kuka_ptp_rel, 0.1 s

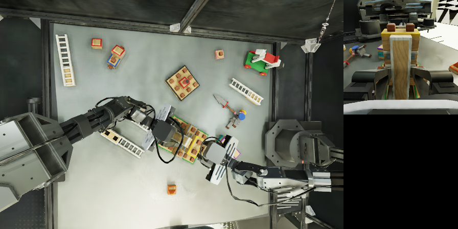R joints 6 3 31 -27 36 55, 4 -61 84, 20 42 -89, -88 48 2, 31. L joints 27 20 40 -110 62 153, 44 14 83, -47 -84 -26, -87 49 0, 31. Camera 144 198 711, -3 -24 -97, 1 -97 24

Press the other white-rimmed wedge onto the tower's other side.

R: PTP_REL {A1 -0.16, A2 0.30, A3 -0.54, A4 0.10, A5 0.30, A6 -0.25}
R: GRIP(0.0)
L: GRIP(0.0)
